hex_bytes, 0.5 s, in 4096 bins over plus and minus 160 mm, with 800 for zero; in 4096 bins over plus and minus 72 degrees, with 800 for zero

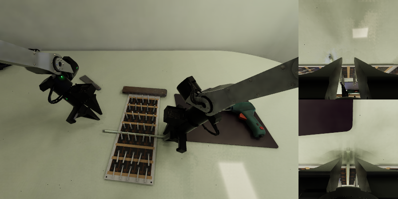R 61 462 262, -49 87 5, -10 0 -99, 24. L -189 440 336, 50 86 -5, 11 0 99, 24. Camera 476, 0 72 69, 100 -1 0

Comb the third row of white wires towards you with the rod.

8008008007FA8037FBFFF80C8017FB7FB800803B79
